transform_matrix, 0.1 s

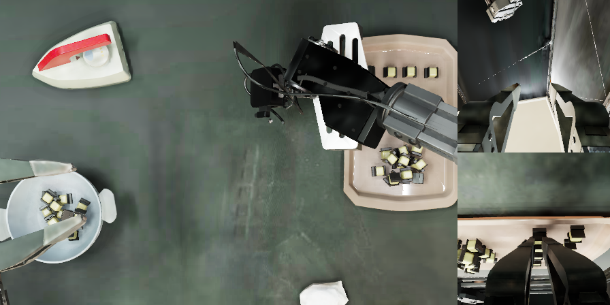R 274 -181 23, -2 -46 -89, 100 -3 -1, 12. L 147 130 368, 19 -93 33, 98 20 1, 42. Camera 145 7 861, 7 0 -100, -1 -100 0
right matrix: 0.028 0.999 -0.020 0.274 0.887 -0.034 -0.460 -0.181 -0.460 -0.005 -0.888 0.023; gripper: 0.012
left matrix: 0.073 0.979 0.188 0.147 -0.321 0.202 -0.925 0.130 -0.944 0.007 0.329 0.368; gripper: 0.042

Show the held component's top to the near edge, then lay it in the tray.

right matrix: 0.028 0.999 -0.021 0.274 0.888 -0.034 -0.458 -0.181 -0.459 -0.005 -0.889 0.023; gripper: 0.025
left matrix: 0.074 0.979 0.188 0.147 -0.319 0.202 -0.926 0.130 -0.945 0.008 0.327 0.368
